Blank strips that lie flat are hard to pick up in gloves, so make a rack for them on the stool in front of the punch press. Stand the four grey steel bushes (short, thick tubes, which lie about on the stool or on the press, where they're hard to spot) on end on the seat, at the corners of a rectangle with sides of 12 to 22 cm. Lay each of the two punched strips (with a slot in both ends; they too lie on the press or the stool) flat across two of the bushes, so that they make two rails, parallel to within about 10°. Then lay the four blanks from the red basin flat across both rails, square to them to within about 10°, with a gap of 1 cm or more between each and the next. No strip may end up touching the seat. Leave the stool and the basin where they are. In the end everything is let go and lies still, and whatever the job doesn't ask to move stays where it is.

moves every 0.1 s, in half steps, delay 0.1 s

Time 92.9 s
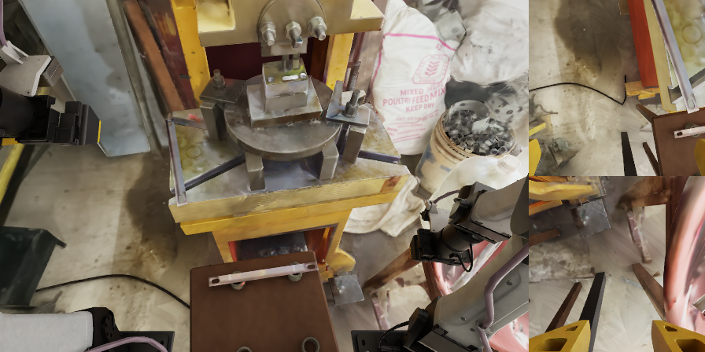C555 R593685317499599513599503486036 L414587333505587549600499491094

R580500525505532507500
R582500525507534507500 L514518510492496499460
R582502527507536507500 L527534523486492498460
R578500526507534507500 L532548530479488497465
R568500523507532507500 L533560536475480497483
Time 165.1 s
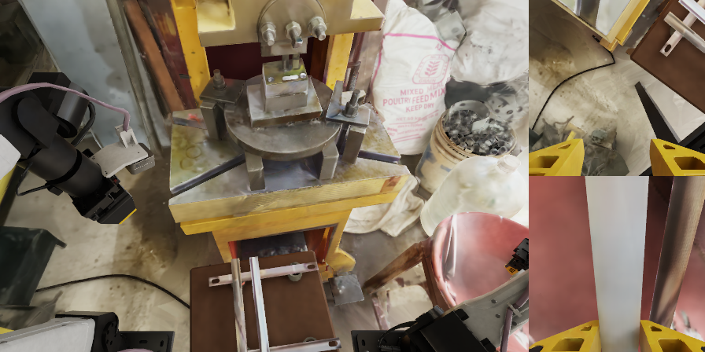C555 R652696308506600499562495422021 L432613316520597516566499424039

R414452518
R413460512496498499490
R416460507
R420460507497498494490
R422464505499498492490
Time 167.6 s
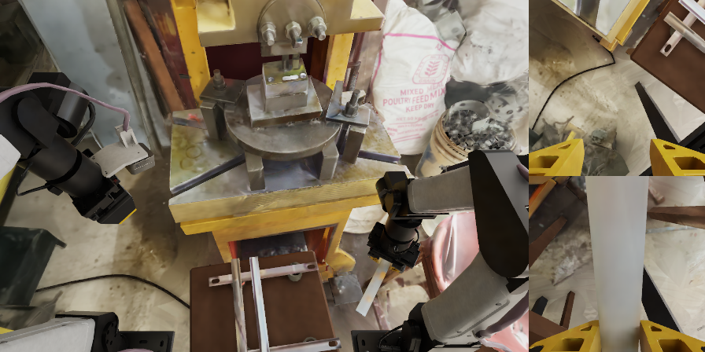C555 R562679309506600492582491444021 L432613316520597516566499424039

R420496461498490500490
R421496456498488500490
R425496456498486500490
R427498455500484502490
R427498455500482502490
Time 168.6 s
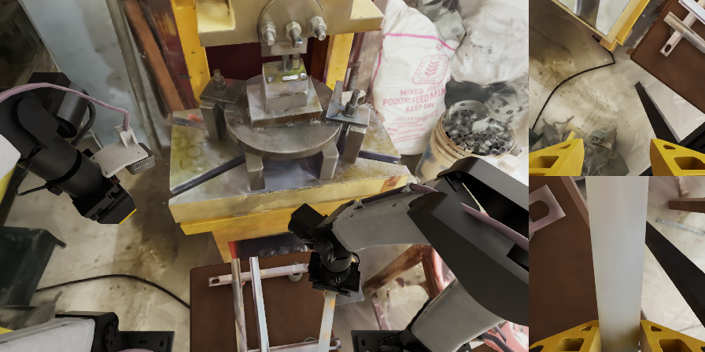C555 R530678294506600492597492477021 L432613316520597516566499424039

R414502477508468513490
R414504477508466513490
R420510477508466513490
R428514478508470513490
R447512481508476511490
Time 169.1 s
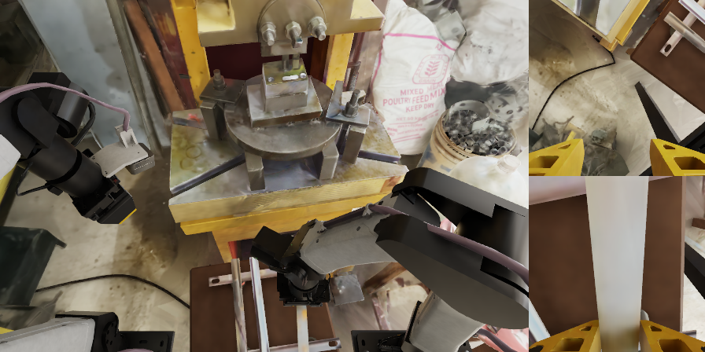C555 R512680290499600498600501501021 L432613316520597516566499424039

R466520487505484507490
R477526493505488505490
R485530494502492502490
R491526495502492502490
R491520495502492502490
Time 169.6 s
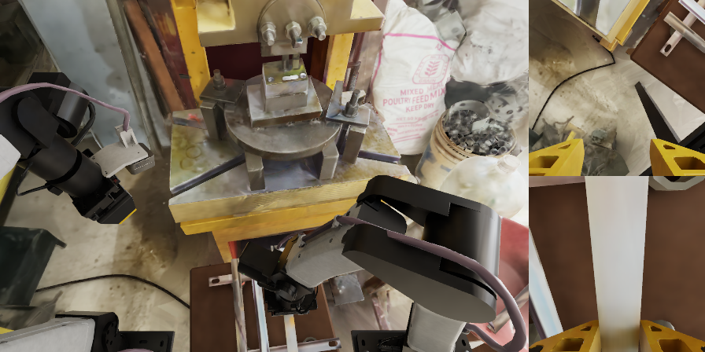C555 R506685288496600499599505510021 L432613316520597516566499424039

R491516495503492504490
R493516495502492502490
R495518495502492502490
R497518494502492502490
R497512494502494502490
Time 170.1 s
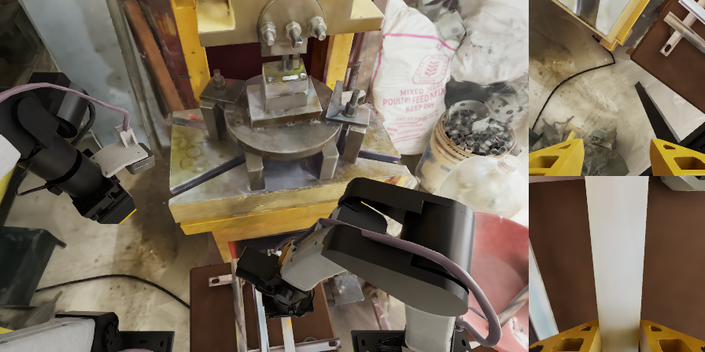C555 R504689287494600500599506512021 L432613316520597516566499424039

R501506494
R503504494
R501502496
R501502496
R501502496
R503502495
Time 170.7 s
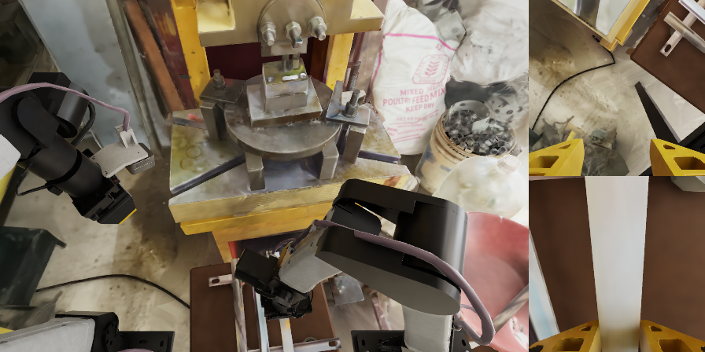C555 R503690287493600500599506513021 L432613316520597516566499424039

R508502497
R510502497
R508502497
hold
hold
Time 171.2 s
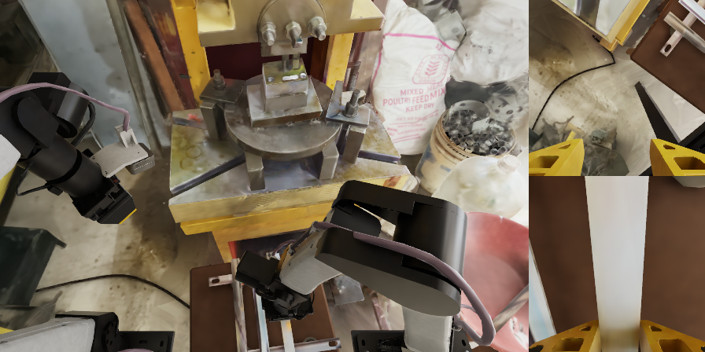C555 R504690286494600500599506514021 L432613316520597516566499424039

hold
R500506500
R498512500
R500510500
R504514499
R504516499
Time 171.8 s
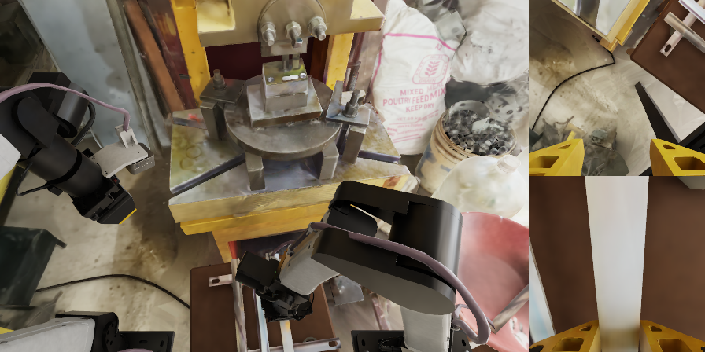C555 R503691287493600500599507514021 L432613316520597516566499424039

R504514499
R506508497
R504504499
R504504499
R504504499
R504504499
R504504499
R504504499
R504504499
R500500500
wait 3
R500500500500500500520
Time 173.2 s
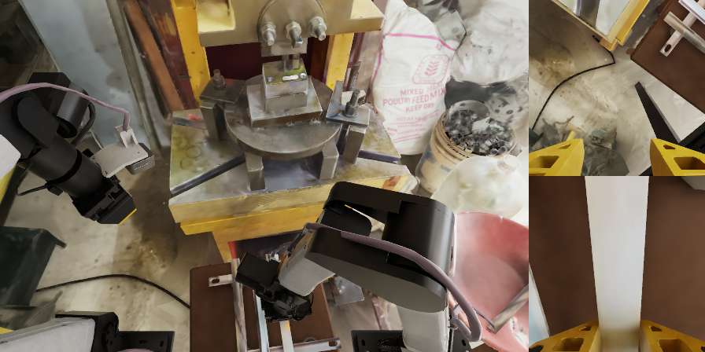C555 R503693287493600500599507514021 L432613316520597516566499424039

R498500500500500500520
R500500500500500500516
R496496503
R494494503
R494494503
R485484508503500508500
R473472512506500513500
R477444511506500511500
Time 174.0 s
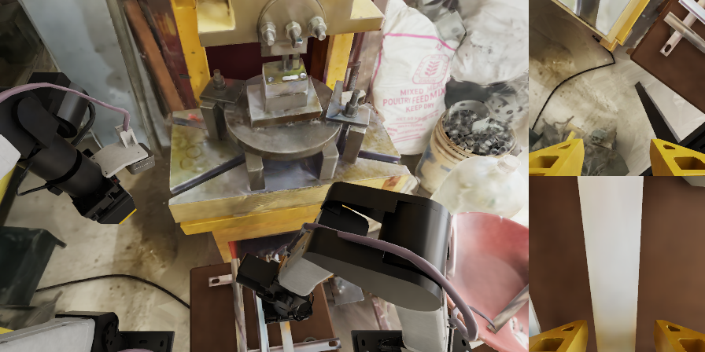C555 R504693286493600500599507514039 L432613316520597516566499424039

R481418511505500509500
R507420523503506508500
R523434537503510508500
R538454539503512504500
R557476533500512500500
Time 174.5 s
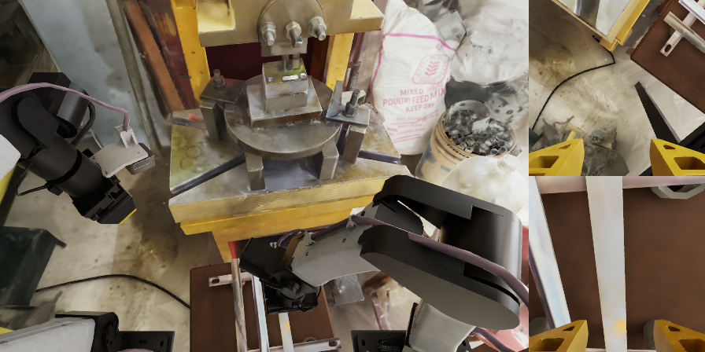C555 R506681290492600501599508511039 L432613316520597516566499424039

R574494526497512496500
R588502522495512495500
R587504518495512495500
R587504516495512497500
R586506512495512497500
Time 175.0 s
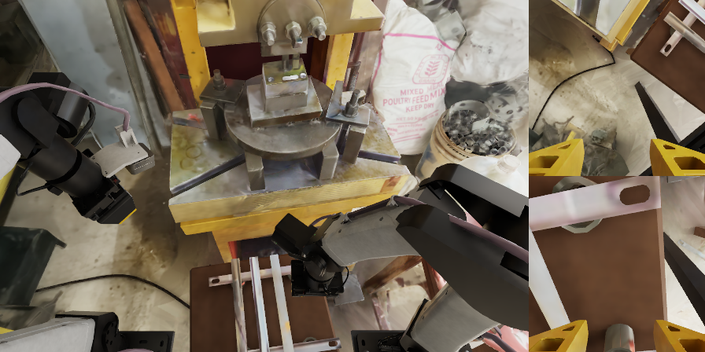C555 R521680296495600499600505498039 L432613316520597516566499424039

R586508508495512497500
R586508506495512497500
R586510506497512496500
R586508506497512496500
R588508508499512496500
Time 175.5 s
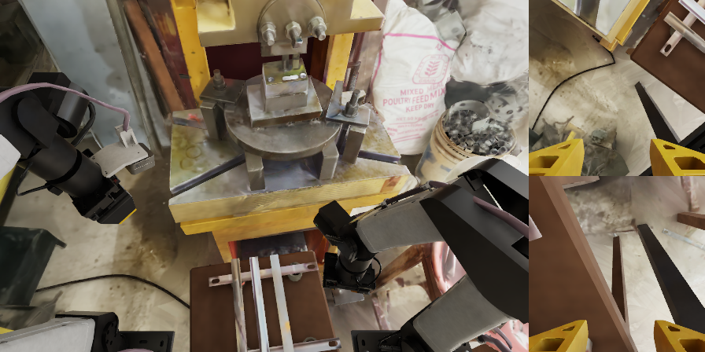C555 R539683297498600494599501483039 L432613316520597516566499424039

R586506512499512496500
R588506512501510494500
R589506514503508492500
R592508512501508490500
R594510507499508490500
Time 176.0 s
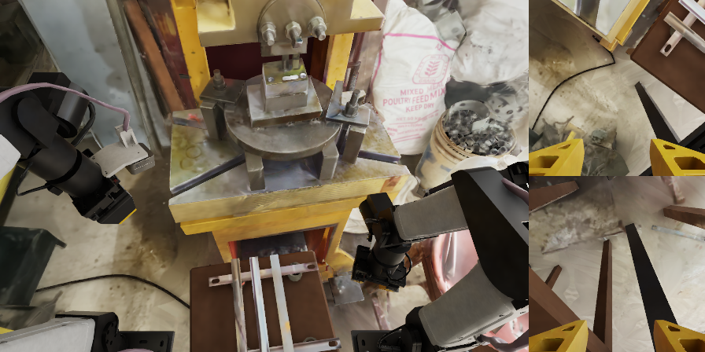C555 R556684300499600493595499468039 L432613316520597516566499424039

R594510507497508490500
R593506514499506490500
R594504519503506490500
R595504519503506490500
R597504515500508488500
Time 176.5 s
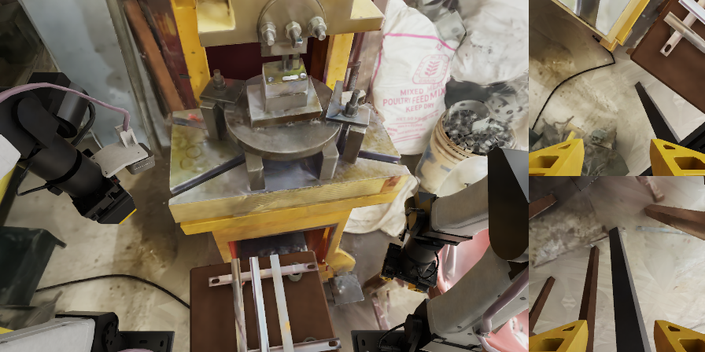C555 R574685301501600490590495457039 L432613316520597516566499424039

R599504513500508488500
R599504513501508490500
R598504509501508490500
R598506507501508490500
R598506507501510490500
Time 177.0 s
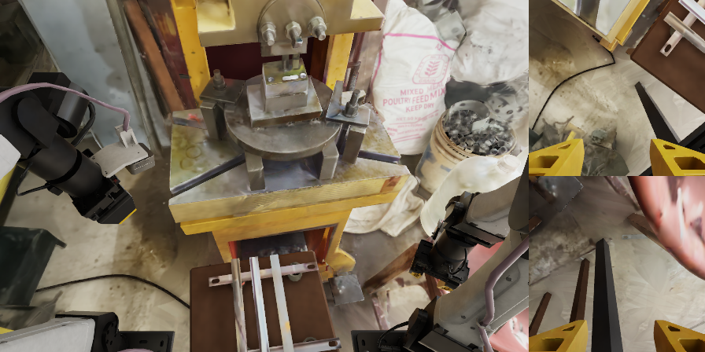C555 R592687302503599490585492448039 L432613316520597516566499424039

R600506507501510490500
R600504505501512490500
R600504505501512490500
R597504503501512490500
R597504501501512492500
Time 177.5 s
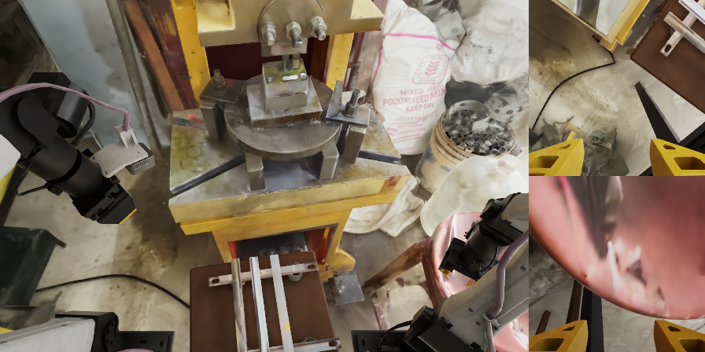C555 R610688303506599491578489439039 L432613316520597516566499424039

R595504499501512492500
R595504499501512492500
R592504495499512492500
R592504493499514494500
R592504491501514494500
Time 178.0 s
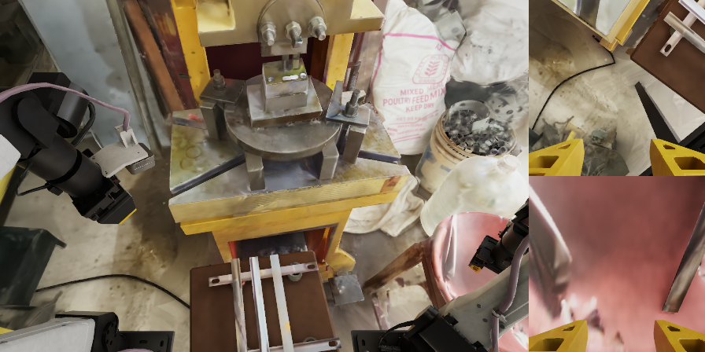C555 R630689305510599493571487431039 L432613316520597516566499424039

R594504491501514492500
R593506489501514494500
R591508488501516494500
R591514484501516494500
R582518483501514494500
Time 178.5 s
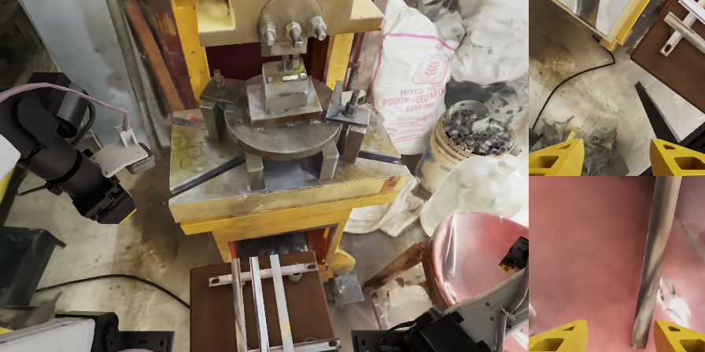C555 R648690304514599494563486424039 L432613316520597516566499424039

R571522484501512494500
R556520484499510496500
R537526487500506498500
R525528491
R517530492
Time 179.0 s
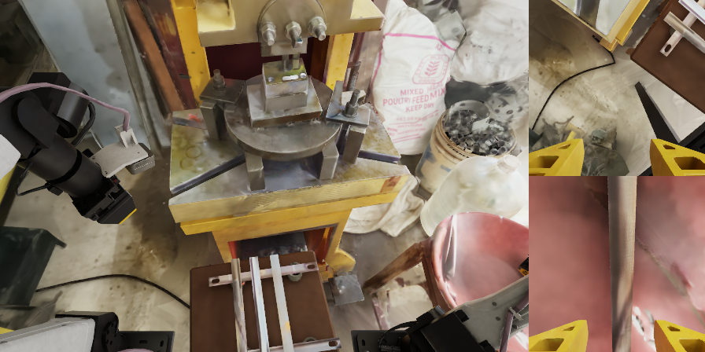C555 R659694302515599494557486419039 L432613316520597516566499424039

R520526495500504498500
R522522495
R522520495501504496500
R520520495501504496500
R520520495
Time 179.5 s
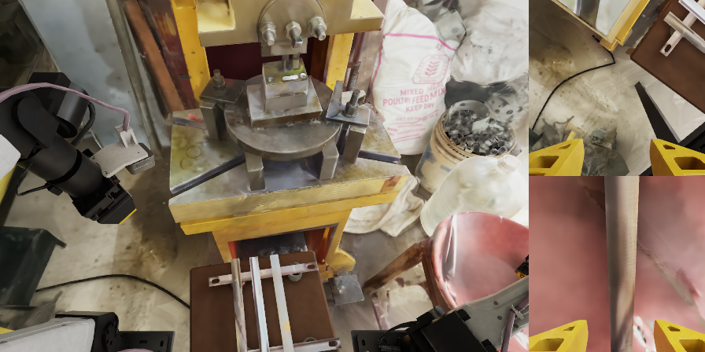C555 R660699302515599493557486419039 L432613316520597516566499424039

R518516496
R518510496
R516506496
R516504496
R514506496
R514506496
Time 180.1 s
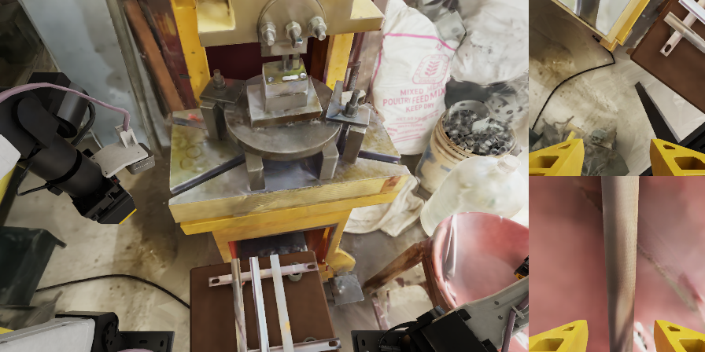C555 R661700302515599493557486419039 L432613316520597516566499424039

R510504497
R506502497
R504500499
hold
hold
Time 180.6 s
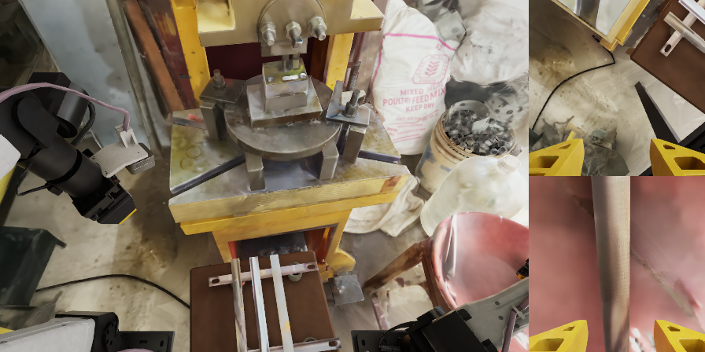C555 R662701301516599494556486418039 L432613316520597516566499424039

hold
R499506496
R497510494498500502500
R493510493
R491512493497500505500
R489512493
R491510493
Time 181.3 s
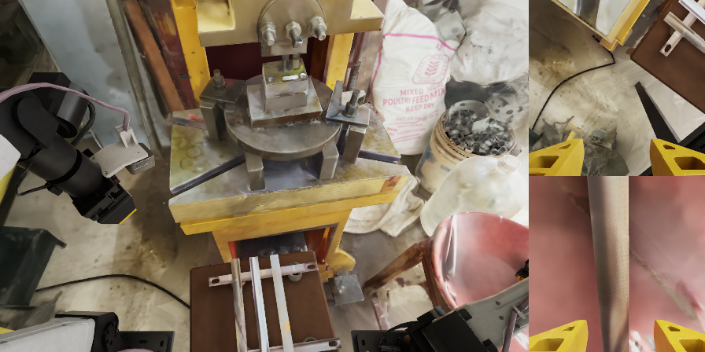C555 R662703301515599493556486418039 L432613316520597516566499424039

R489512493497500505500
R487514492497500505500
R487514492497500505500
R487512494497500505500
R487514492497500505500
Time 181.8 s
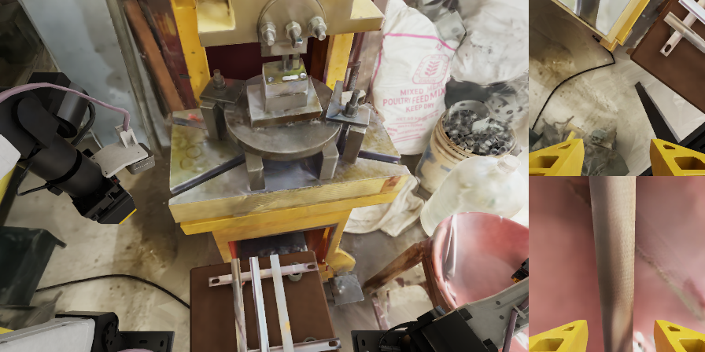C555 R661705300513599493556486418039 L432613316520597516566499424039

R487512492
R487514492497500505500
R487514492495500505500
R487514492497500505500
R487514492497500505500
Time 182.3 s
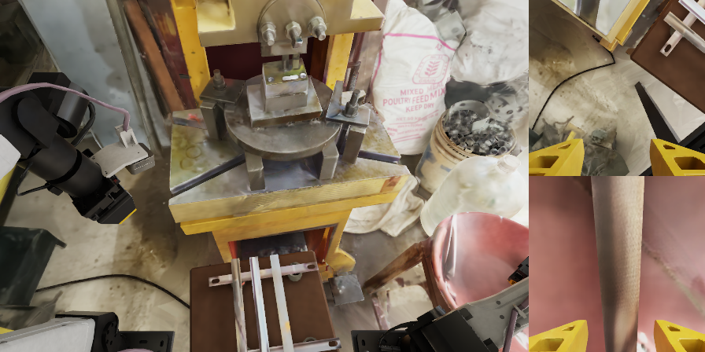C555 R659707299511599491556487418039 L432613316520597516566499424039

R487512494
R487510494497500505500
R489508493
R489504495
R492502497
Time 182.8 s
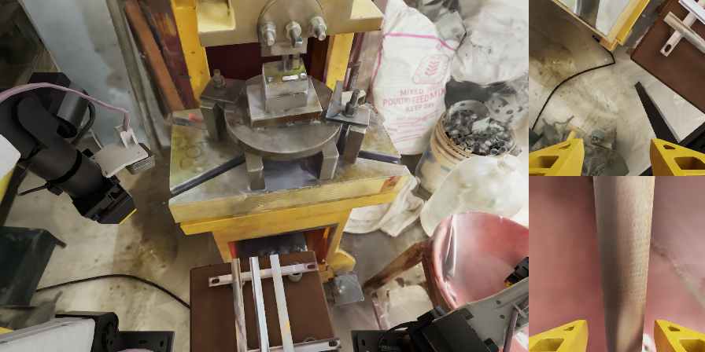C555 R658709299510599491556487418039 L432613316520597516566499424039

R494500497
R494500497
R494500497
R496500499
R496500499
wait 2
R498500500500500500460
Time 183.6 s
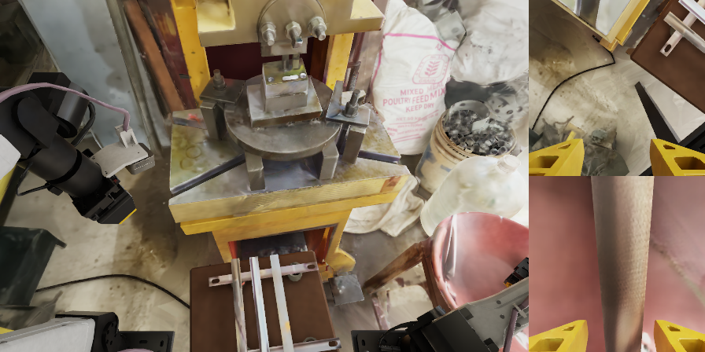C555 R658709298509599490556486419039 L432613316520597516566499424039

R498500500500500500460
R498500498500500500480
R498500500500500502480
R496502501500500502480
hold
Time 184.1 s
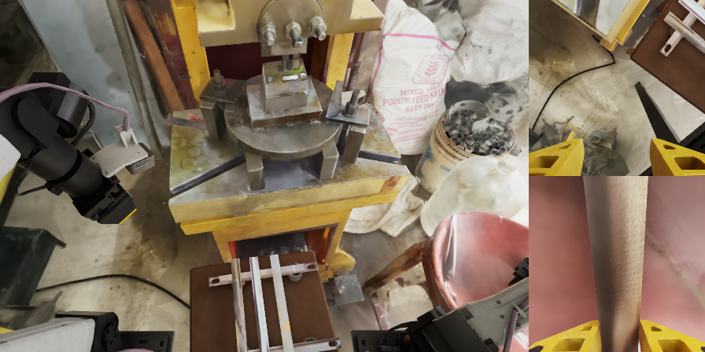C555 R657709298509599489556486419021 L432613316520597516566499424039

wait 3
R511482507503500495490
R524464511505500491490
R522434511505500491490
R520406511505500491490
R511382519505498491490
R500370526507498489490
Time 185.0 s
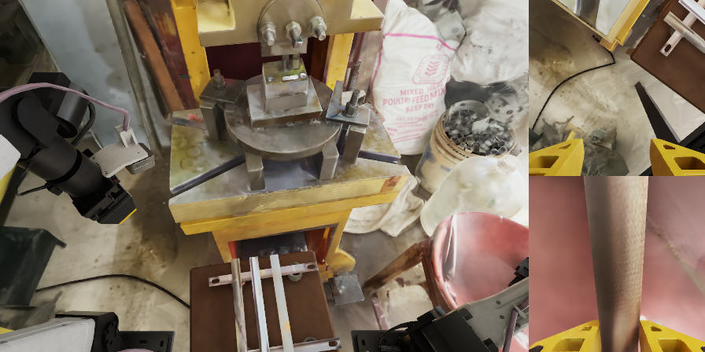C555 R656705297507599488557486419021 L432613316520597516566499424039

R460382532505496495490
R422398537503496504490
R410420537501496506490
R418434533503498504490
R425440526505498503490
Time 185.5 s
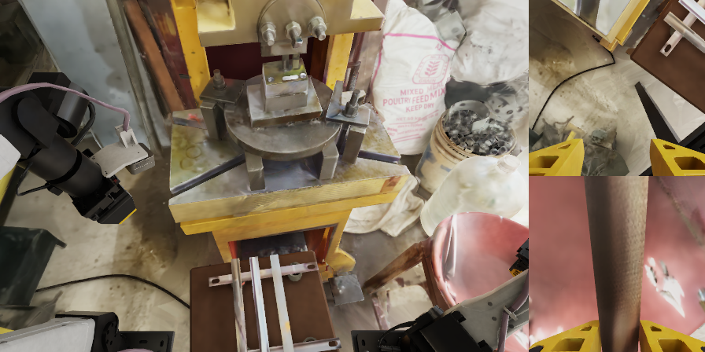C555 R645687302504599487560487421021 L432613316520597516566499424039

R424444520503500504490
R424444520503498504490
R422446523505498503490
R422448521505498503490
R420450517505500503490
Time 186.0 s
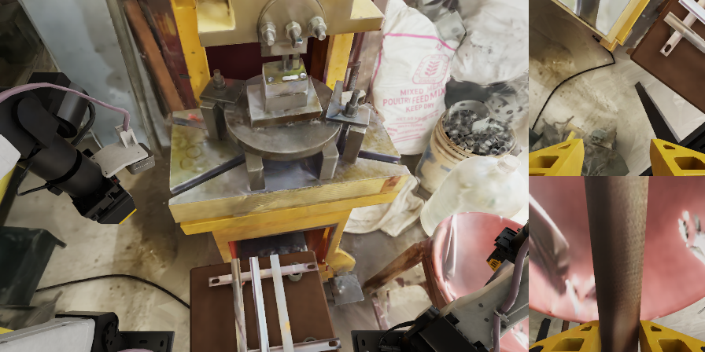C555 R628680304497599484564490424021 L432613316520597516566499424039

R419454515503500506490
R417456515503500506490
R417456515505500505490
R415456514505500505490
R415456516505500505490
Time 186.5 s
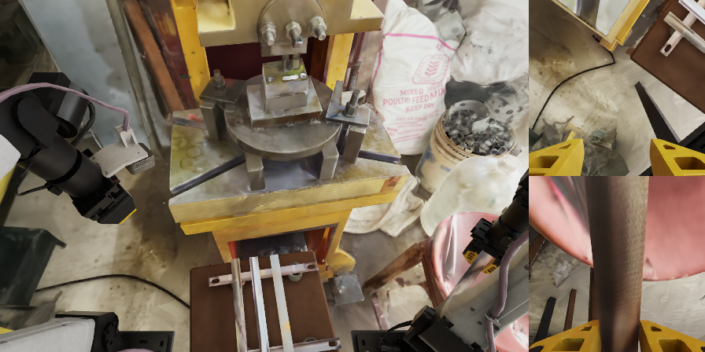C555 R611673306491598481567492426021 L432613316520597516566499424039

R413458516505500507490
R413460516505500507490
R413458514505500507490
R413458516505500507490
R413460514505500507490
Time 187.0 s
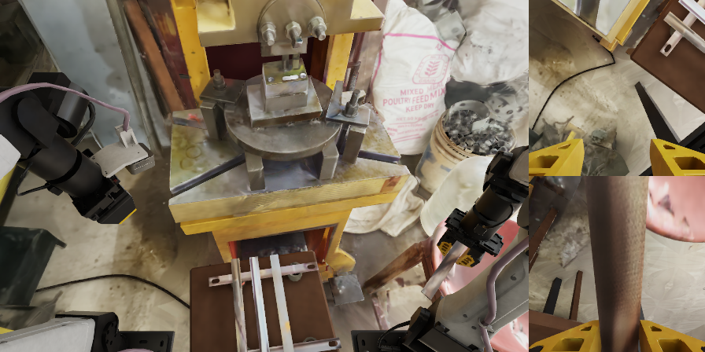C555 R594666308486597479570495429021 L432613316520597516566499424039

R413462512505500509490
R410462508505502509490
R410462508505502509490
R408464505505500509490
R407466501505500509490
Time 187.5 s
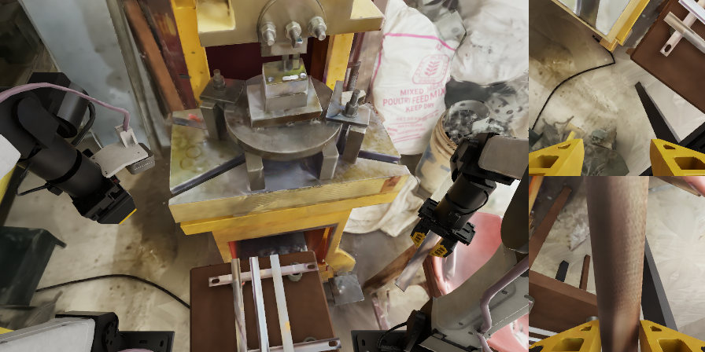C555 R578659311482596478573498432021 L432613316520597516566499424039

R407466497505500509490
R408470490505500509490
R407472484505500509490
R406474479505500509490
R407480472505498509490
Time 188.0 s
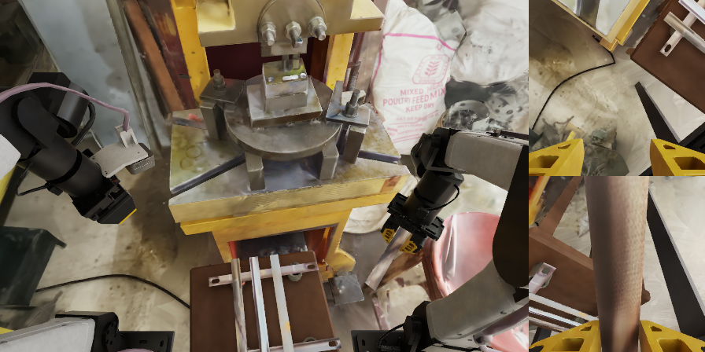C555 R560655311479595479577503436021 L432613316520597516566499424039

R409486468505496509490
R411490466505494509490
R412498464507490509490
R416506463509486509490
R420510459509484509490
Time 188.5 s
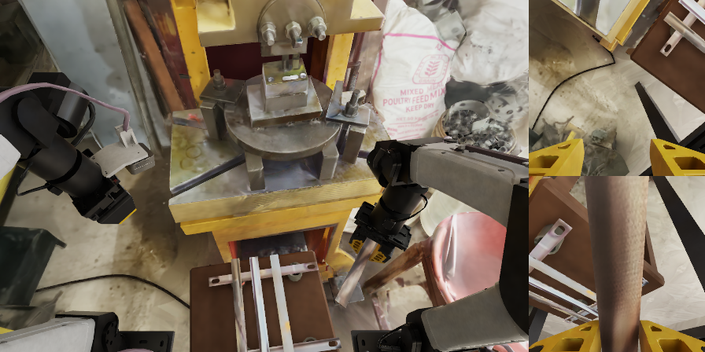C555 R543653304478595478583506445021 L432613316520597516566499424039

R424520458511480507490
R428528459513476504490
R436540460514470502490
R444548461516466500490
R454556462520462497490
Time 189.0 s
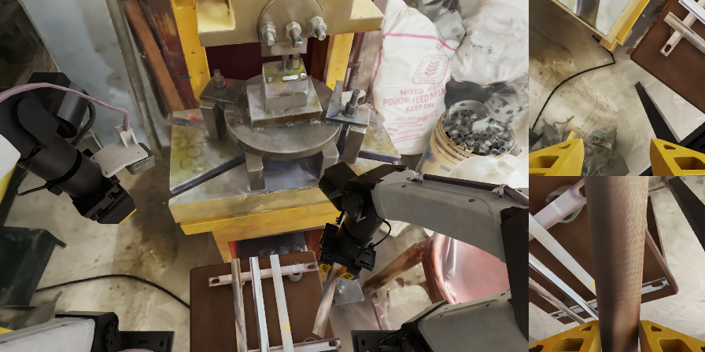C555 R527660298480596482593513465021 L432613316520597516566499424039

R463562465519462493490
R473568465521462489490
R478570469523460489490
R484572472523462491490
R493568475521468491490
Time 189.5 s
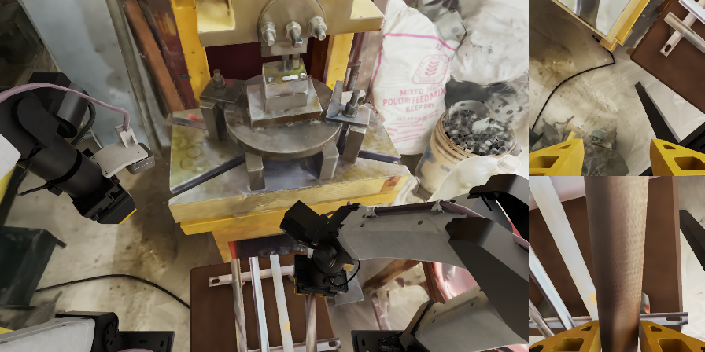C555 R516675291484598492599516499021 L432613316520597516566499424039

R502554482515476492490
R508544487511484492490
R509538495509490495490
R509536495507490495490
R509530495505492495490
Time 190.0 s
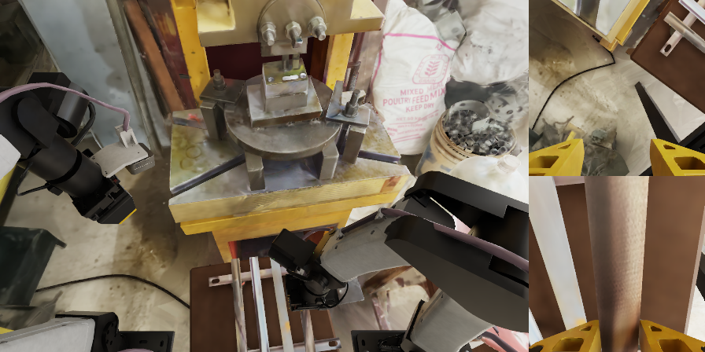C555 R515684289487599497599513509021 L432613316520597516566499424039

R509524495506492497490
R507520495506494499490
R507520495504494499490
R507520493504494497490
R507518493504494497490
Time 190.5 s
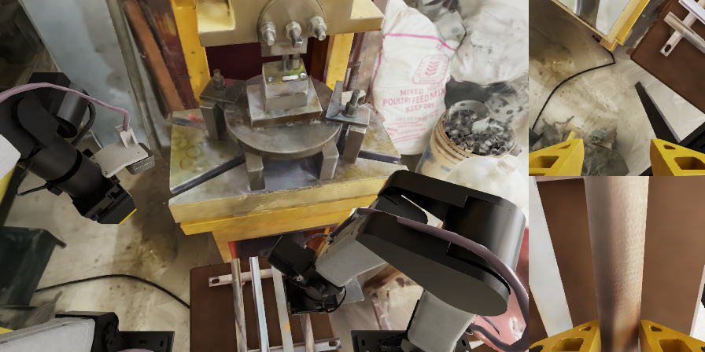C555 R515689289488599498599513511021 L432613316520597516566499424039

R507512495504494497490
R508506497504494499490
R506502497504496499490
R506502497504496499490
R506502497
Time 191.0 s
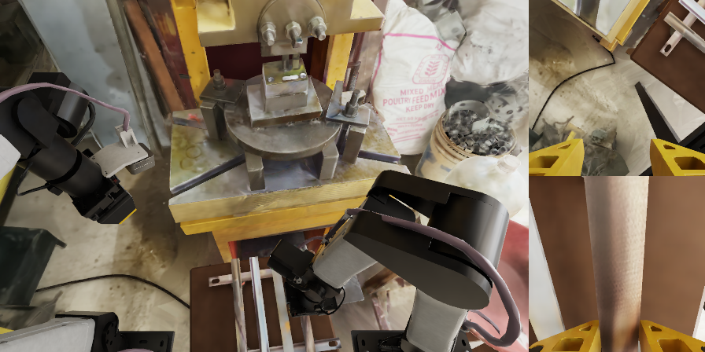C555 R515691288488599498599512512021 L432613316520597516566499424039

R506502497
R506500499
hold
hold
hold
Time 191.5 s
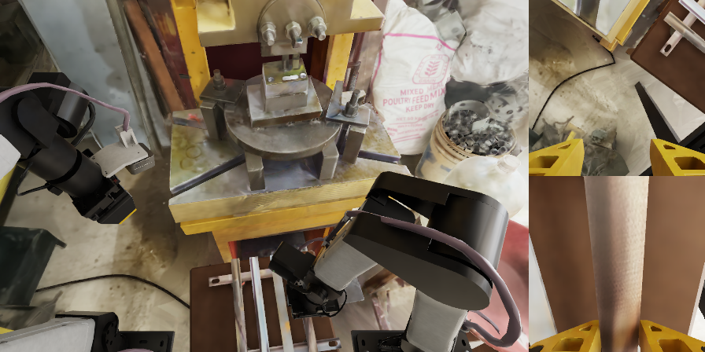C555 R516691288489599499598511514021 L432613316520597516566499424039

R496498503
hold
R498504500
R496508501
R500514498
R503520495
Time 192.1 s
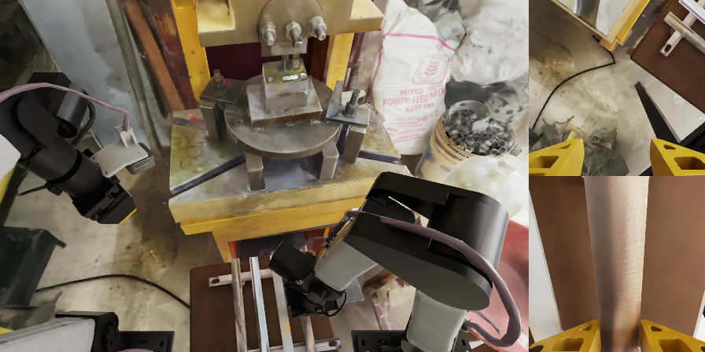C555 R515691289487599500598513514021 L432613316520597516566499424039

R507518495
R500500500500500500490
R500500500
hold
hold
R500500500500500500520
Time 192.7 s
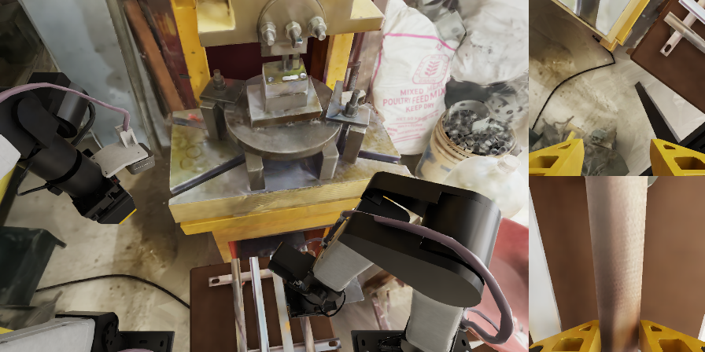C555 R515692289487599500598513514021 L432613316520597516566499424039

R500500500500500500520
R500500500500500500516
hold
hold
hold
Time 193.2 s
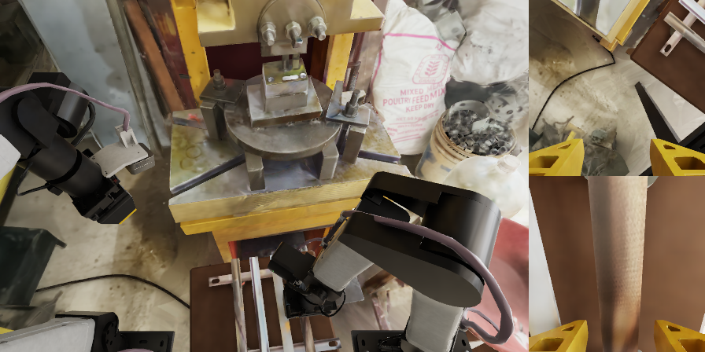C555 R515692289487599500598513514039 L432613316520597516566499424039

R491492505503500504500
R481482511505500509500
R483452510505500509500
R485426510505500507500
R499404510503500504500
R504394518504500501500
R512400529505500503500
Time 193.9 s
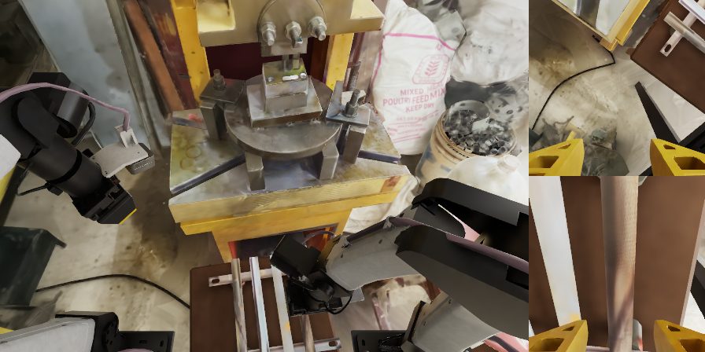C555 R516681288487599500598513515039 L432613316520597516566499424039

R521412533506502503500
R532418530506500503500
R542418525504498501500
R550412513505498505500
R559410500503496508500
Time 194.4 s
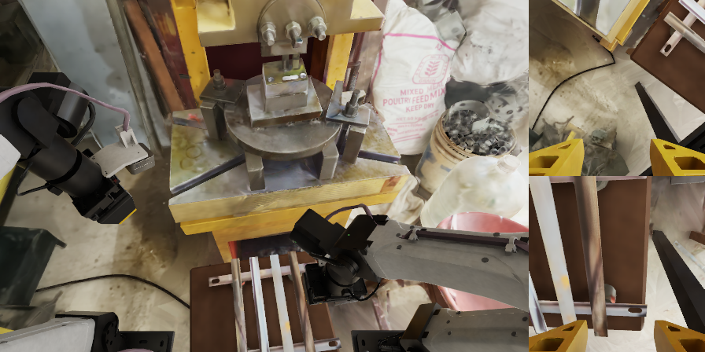C555 R526665289490599499599510513039 L432613316520597516566499424039

R534436501503496510500
R503462510503494510500
R489480510501496506500
R491484505
R491486505
